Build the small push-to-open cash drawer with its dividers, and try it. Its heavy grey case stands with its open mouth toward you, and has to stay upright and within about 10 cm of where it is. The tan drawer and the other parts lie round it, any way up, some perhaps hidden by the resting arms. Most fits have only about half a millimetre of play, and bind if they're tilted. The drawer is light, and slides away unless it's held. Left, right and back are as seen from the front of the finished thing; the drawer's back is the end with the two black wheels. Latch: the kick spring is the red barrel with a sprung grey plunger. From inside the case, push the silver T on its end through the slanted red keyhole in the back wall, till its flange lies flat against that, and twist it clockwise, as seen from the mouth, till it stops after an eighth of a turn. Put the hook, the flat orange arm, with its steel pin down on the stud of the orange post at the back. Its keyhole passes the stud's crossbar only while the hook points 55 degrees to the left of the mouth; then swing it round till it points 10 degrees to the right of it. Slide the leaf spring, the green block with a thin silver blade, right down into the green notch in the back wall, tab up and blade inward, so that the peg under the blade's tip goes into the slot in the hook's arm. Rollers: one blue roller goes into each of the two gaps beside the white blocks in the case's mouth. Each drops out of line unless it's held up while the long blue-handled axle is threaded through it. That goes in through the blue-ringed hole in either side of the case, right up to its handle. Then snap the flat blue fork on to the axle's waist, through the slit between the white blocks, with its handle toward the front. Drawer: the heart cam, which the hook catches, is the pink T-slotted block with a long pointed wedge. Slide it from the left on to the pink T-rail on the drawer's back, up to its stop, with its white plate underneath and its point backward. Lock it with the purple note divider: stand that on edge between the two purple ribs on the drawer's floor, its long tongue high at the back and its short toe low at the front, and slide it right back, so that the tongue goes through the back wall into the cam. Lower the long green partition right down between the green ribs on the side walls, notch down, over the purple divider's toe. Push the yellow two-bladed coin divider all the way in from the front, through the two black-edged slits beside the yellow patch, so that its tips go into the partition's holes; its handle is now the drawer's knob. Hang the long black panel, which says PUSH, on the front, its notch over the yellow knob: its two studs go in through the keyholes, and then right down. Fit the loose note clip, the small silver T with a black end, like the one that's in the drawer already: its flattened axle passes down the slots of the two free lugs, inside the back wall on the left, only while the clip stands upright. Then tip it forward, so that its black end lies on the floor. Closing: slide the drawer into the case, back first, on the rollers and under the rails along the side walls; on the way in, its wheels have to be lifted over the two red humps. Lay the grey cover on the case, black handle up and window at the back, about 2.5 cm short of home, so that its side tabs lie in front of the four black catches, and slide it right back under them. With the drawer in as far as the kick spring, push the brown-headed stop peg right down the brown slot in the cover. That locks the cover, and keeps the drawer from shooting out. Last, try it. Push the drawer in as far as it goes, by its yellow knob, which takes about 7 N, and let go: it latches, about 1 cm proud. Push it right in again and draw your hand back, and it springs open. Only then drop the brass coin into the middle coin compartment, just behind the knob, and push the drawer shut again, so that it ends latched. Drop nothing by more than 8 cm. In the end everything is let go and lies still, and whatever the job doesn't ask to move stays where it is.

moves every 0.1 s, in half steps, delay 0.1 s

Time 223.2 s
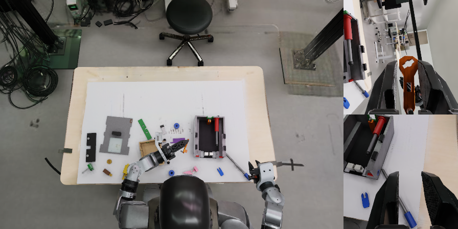C572 R582739283486558580598498519023e573706204 L520730302587497549505401486021e460731239

L502502494
L502502494
L502500494
L502502494
L502502494
L502502494
L502502494
L502502494
L502500494
L502500494
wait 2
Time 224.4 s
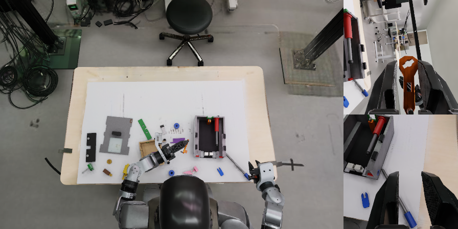C572 R582739283486558580598498519023e573706204 L520731302587498549505401487021e460731239

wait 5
L500514500
L500526500
L500536502
L500534502
L500528500
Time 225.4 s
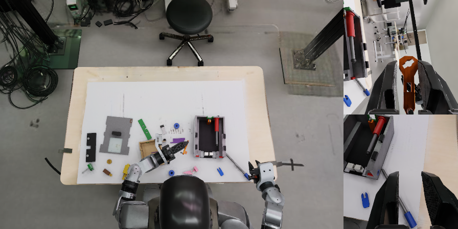C572 R582739283486558580598498519023e573706204 L520734301587497549504401487021e460731238

L500522500
L500518502
L502518502
L502518502
L502516502
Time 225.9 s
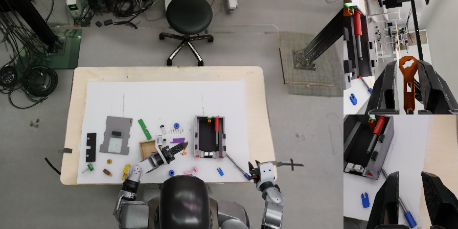C572 R582739283486558580598498519023e573706204 L519738301587497549504401487021e460731238

L500512502
L502506502
hold
hold
hold
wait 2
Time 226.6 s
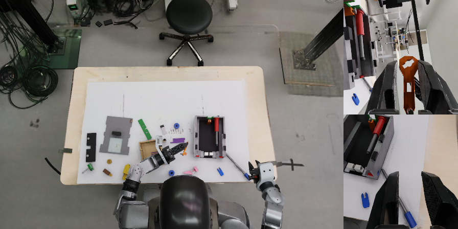C572 R582739283486558580598498519023e573706204 L520740301587497549504401487021e460731239

hold
hold
R502498500497500516508
R506498502495500530508
R504498502494500542500
R500498502494502544500
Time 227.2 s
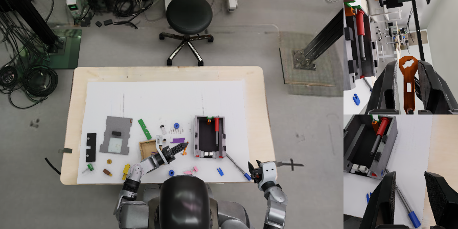C572 R582739283479558579598508520030e574706205 L520740301587497549504401487021e461731239

R488500503494500546500
R478500503494500546500
R468500504494498546500
R462502502494498546500
R456502504494498546500
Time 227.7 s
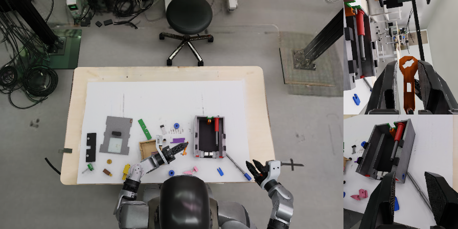C572 R578739283461552576590539519030e577707209 L520740301587497549504401487021e461731239

R452502504496496546500
R446500503496496546500
R444500503494496548500
R440498503494496548500
R436498503494494548500
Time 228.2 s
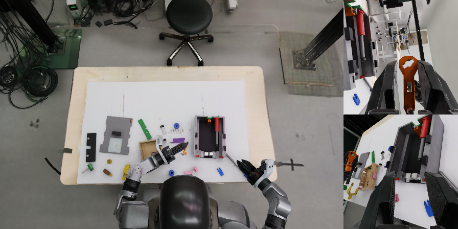C572 R568740284445540573572566519030e577711212 L520740301587497549504401487021e461731239

R430498503496494548500
R428498503494494546500
R424496504496494546500
R422496502494492546500
R418496502496492546500
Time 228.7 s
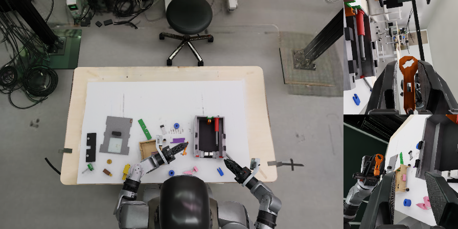C572 R554740285432522570546587518030e573716214 L520740301587497549504401487021e461731239

R412496502494490548500
R408496500496492546500
R414496500496492540500
R426496500498492532500
R438496501499492526500
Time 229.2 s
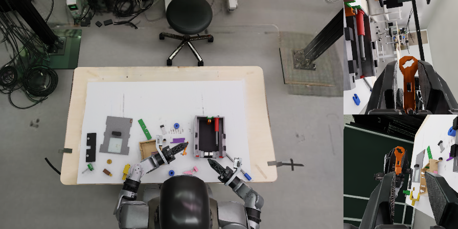C572 R538741285426503567518597516030e565722216 L520740301587497549504401487021e461731239

R446498501499494522500
R452498500499494518500
R460496500501494514500
R464496500501494512500
R468496500501496512500
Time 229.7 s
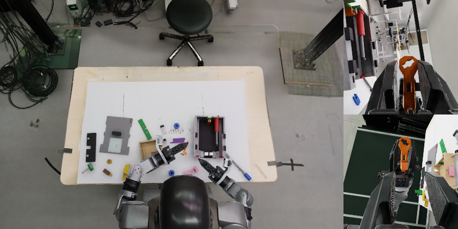C572 R529741285425495566506599514030e561725217 L520740301587497549504401487021e461731239

R470494501501496512500
R470492501503496512500
R470492499502494510500
R472494499502496510500
R478492499502496508500
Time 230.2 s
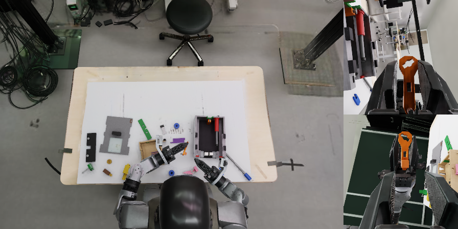C572 R526742285425492565501599514030e558726217 L520740301587497549504401487021e461731239

R484492501502496506500
R486490501502496504500
R486490501502496506500
R486492499502496506500
R486490499502496506500
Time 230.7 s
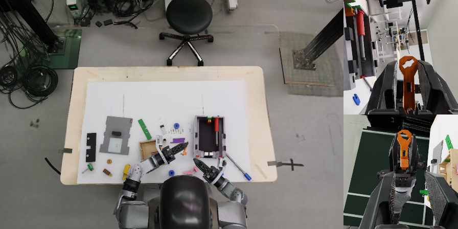C572 R525742285425491565500599514030e558726217 L520740301587497549504401487021e461731239

R486490501502496504500
R486490501502496504500
R486490501502496506500
R488488501504496506500
R488488499504496506500
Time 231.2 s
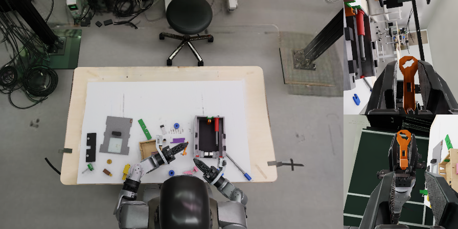C572 R525742285425491565500599514030e558726218 L520740301587497549504401487021e461731239

R488490499502496506500
R488492499502496504500
R488492499
R476490509502496506500
R465488518502496508500
R467490514502496508500
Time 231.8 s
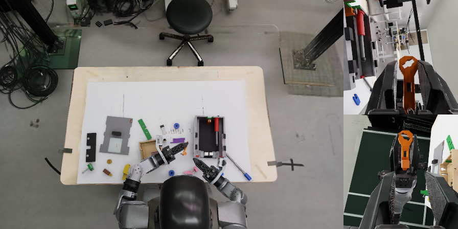C572 R524741286425490565499599514030e557726218 L520740301587497549504401487021e461731239

R467490512500496506500
R467490512502494506500
R467486514502494508500
R472488507502494506500
R474490505502496506500
